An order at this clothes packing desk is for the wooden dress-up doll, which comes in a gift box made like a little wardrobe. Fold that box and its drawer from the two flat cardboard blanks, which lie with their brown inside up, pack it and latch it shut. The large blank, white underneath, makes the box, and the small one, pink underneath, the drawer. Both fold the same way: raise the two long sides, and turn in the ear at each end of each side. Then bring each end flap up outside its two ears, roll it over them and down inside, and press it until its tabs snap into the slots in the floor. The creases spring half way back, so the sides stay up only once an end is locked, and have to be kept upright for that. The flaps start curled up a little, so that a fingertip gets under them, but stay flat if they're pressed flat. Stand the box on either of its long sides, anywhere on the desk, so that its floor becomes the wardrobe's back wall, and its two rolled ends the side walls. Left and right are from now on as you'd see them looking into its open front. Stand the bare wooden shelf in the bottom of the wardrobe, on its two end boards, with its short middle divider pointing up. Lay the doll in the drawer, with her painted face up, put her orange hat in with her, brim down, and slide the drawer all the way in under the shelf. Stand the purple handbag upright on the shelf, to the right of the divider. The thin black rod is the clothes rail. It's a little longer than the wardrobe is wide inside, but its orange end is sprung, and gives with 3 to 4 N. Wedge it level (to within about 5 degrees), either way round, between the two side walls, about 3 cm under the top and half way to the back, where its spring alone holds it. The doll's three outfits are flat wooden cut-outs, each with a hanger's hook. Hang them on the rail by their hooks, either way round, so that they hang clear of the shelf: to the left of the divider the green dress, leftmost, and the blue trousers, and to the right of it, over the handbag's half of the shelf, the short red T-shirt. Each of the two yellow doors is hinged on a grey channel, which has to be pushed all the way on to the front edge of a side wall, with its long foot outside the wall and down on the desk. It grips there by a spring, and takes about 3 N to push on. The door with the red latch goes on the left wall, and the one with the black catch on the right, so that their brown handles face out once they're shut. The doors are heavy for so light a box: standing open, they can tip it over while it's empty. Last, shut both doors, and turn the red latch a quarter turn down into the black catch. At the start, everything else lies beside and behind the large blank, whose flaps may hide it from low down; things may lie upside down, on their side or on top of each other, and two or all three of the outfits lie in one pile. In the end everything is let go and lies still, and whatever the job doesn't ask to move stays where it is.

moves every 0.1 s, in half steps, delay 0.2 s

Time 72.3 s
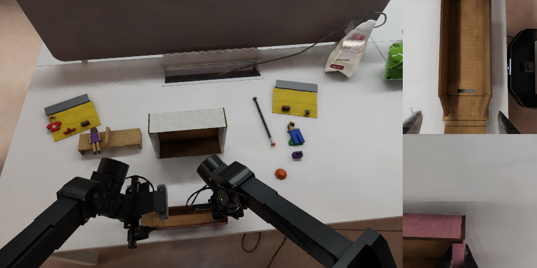C560 R513689291497600497599504511008 L469680290547588507511502401065

L500544498498498500460
L500518500500498500460
L500504502500498500469
R496502500 L498502500500500500487
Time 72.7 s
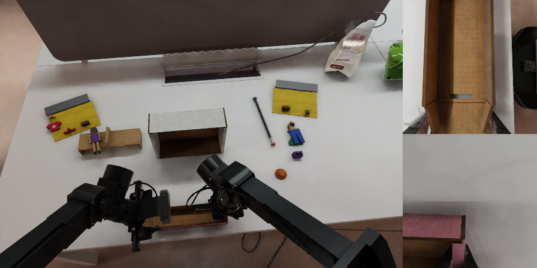C560 R514689291497600497599503511008 L469687289547588506510501401043

R496502500
R496502500 L498502498
R496502500
R496502500
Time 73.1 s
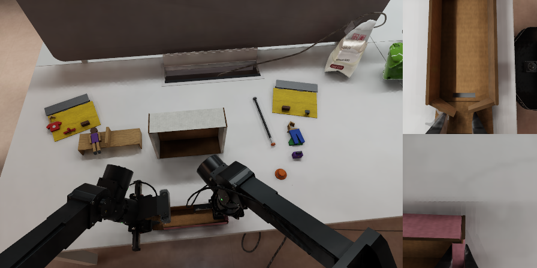C560 R514689291497600497599503511008 L469687290547588507510502401021

R496502500 L496472498494492500507
R496502500 L492444495488484497507
R496502500 L482448497473460492500
R496502500 L472474496459440489500
R496502500 L466494493447428490492
